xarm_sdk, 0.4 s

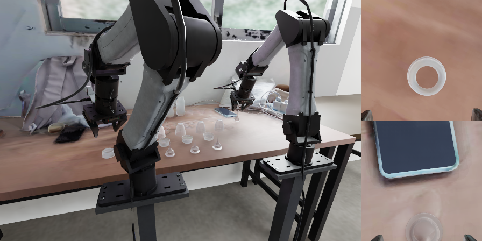R 422 -271 67, 47 -5 -88, -10 -99 0, 48. L 193 334 101, 38 20 -90, 47 -88 0, 60. Camera -369 230 324, 91 -23 -34, -24 -97 0
right.set_servo_cartesian([421.7, -271.3, 67.0, 179.7, -28.1, -5.7])
right.set_gripper_position(420)
left.set_servo_cartesian([193.1, 333.7, 101.2, 179.8, -25.7, 28.2])
left.set_gripper_position(517)

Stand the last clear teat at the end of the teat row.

right.set_servo_cartesian([416.0, -270.9, 17.6, 180.0, -24.9, -5.8])
right.set_gripper_position(413)
left.set_servo_cartesian([193.0, 333.7, 101.1, 179.8, -25.6, 28.2])
left.set_gripper_position(521)
